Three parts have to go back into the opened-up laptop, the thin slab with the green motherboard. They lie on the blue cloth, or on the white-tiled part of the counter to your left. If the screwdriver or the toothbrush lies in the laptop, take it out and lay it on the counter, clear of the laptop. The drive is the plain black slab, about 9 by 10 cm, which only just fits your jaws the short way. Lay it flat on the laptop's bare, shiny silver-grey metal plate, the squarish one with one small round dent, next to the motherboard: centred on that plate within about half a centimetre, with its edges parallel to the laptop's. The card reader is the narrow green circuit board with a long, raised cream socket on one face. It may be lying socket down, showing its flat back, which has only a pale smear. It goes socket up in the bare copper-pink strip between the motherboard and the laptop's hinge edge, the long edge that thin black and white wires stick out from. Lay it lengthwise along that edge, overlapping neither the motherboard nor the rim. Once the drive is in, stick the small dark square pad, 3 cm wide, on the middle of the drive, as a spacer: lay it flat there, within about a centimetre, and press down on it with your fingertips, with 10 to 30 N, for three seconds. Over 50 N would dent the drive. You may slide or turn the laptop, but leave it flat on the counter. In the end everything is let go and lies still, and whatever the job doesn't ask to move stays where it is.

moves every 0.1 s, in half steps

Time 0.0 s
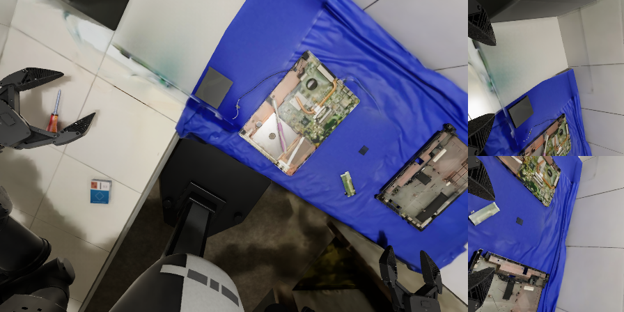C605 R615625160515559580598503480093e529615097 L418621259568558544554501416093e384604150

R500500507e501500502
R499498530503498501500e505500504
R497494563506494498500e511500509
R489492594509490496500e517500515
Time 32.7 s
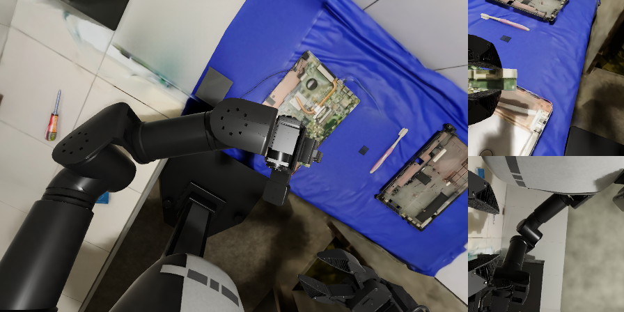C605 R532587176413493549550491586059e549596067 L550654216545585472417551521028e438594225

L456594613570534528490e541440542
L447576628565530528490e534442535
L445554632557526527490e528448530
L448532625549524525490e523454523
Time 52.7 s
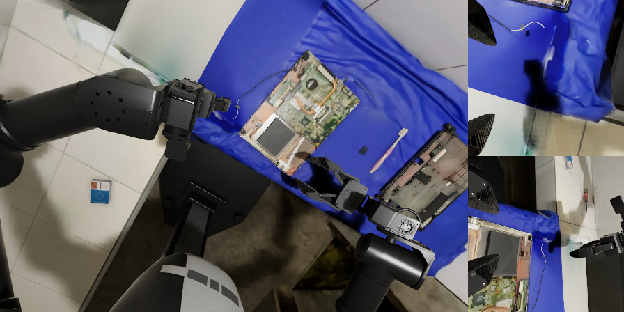C605 R547650208426558534548509587059e566600105 L477660260505598517406499534093e394581231

R606616542465494442500e542466600
R632596531467496438500e540458594
R654570521469498437500e536452584
R666540513472500437500e532450575
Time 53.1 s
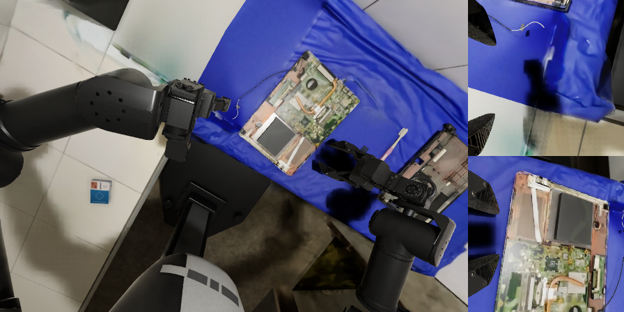C605 R575670212459590514550509586059e573592123 L477660260505598517406499534093e394581231

R669512506477502441500e527450564
R656490502481502448500e522452550
R637478499484504455500e517458539
R604474499489504466500e510468529
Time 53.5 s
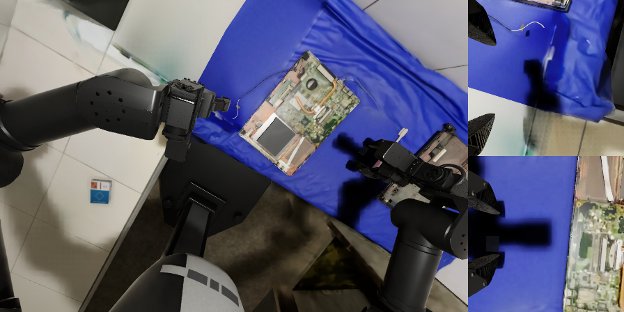C605 R603669212491600503554503584059e577584133 L477660260505598517406499534093e394581231

R560482500494502480500e507482517
R523492501499500491500e503492508
R504498502
hold
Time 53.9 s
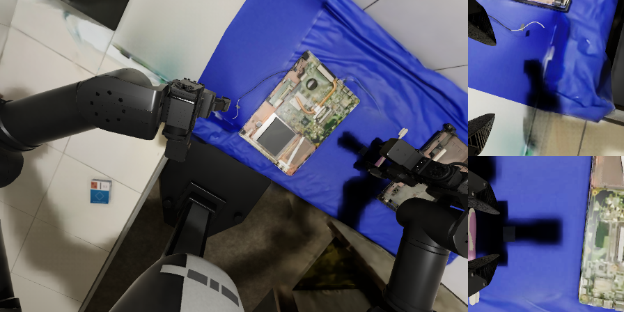C605 R610667212500600501554499584059e578582134 L477660260505598517406499534093e394581231

hold
hold
hold
hold
R500504500500500500480
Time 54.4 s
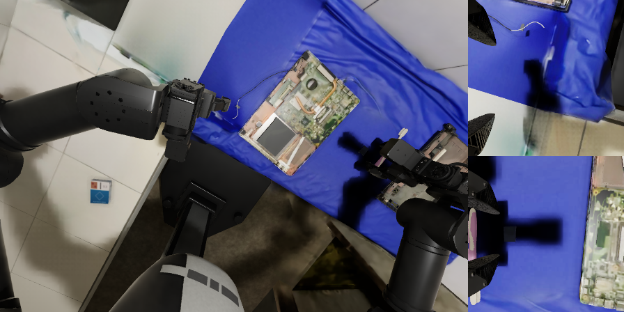C605 R611667212500600501554499584057e578582134 L477660260505598517406499534093e394581231

R500508500500500500480
R500510500498500501485
R498510501498500501495
R498508504
